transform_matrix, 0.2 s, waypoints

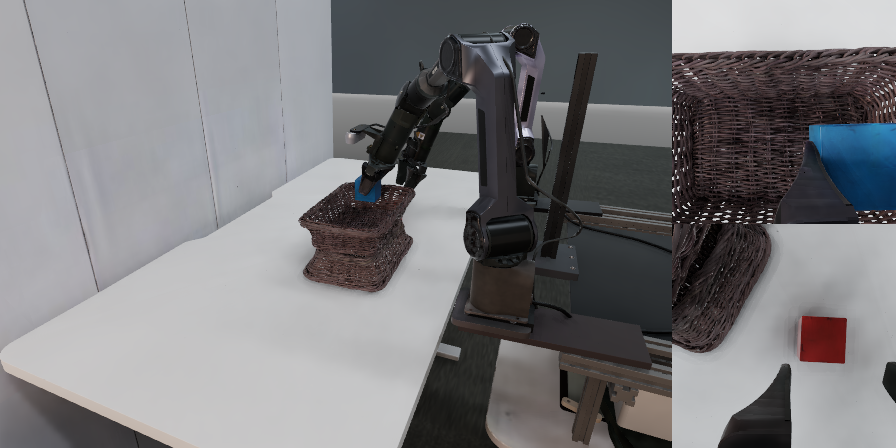R 281 -194 103, 31 18 -93, 48 -88 -1, 75. L 312 27 167, 44 1 -90, 0 -100 -1, 49. Camera -13 976 505, 36 -84 -40, -92 -39 -1
right matrix: 0.819 0.484 0.309 0.281 0.450 -0.875 0.177 -0.194 0.356 -0.006 -0.935 0.103; gripper: 0.075
left matrix: 0.899 0.003 0.438 0.312 -0.001 -1.000 0.010 0.027 0.438 -0.009 -0.899 0.167; gripper: 0.049

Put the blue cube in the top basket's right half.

right matrix: 0.819 0.484 0.309 0.281 0.451 -0.875 0.177 -0.194 0.356 -0.006 -0.934 0.103
left matrix: 0.898 -0.003 0.439 0.311 -0.011 -1.000 0.016 0.026 0.439 -0.019 -0.898 0.160; gripper: 0.006
